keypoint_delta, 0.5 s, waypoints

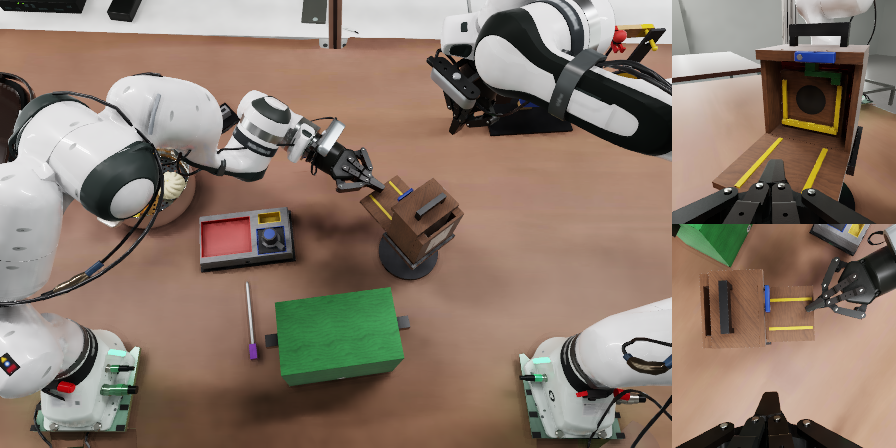R 236 724 537, -8 99 -7, -61 0 79, 0. L 105 938 526, 85 25 -46, -48 1 -88, 0. Camera 1105, 1 91 42, 100 -1 0

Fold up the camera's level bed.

R500500500497500504503500496 L459551509514489518513490528
